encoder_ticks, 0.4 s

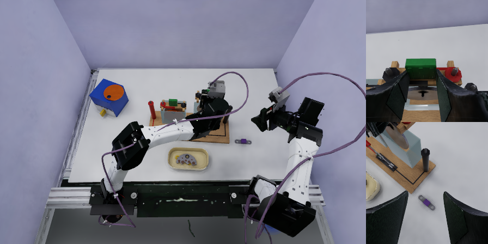R joints -27 56 57 -45 -52 -38, 265 -302 254, 74 51 -43, 57 -82 0, 55. L joints -62 118 93 13 -57 -9, 380 -115 240, 99 -7 -11, -8 -100 -2, 40. Camera -167 9 942, 50 -1 -86, 0 -100 0
1740,2685,2700,1530,1456,1620,55,1345,3392,3105,2195,1395,1946,40

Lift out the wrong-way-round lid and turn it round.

1740,2685,2700,1530,1456,1620,56,1344,3353,3189,2097,1394,1950,26
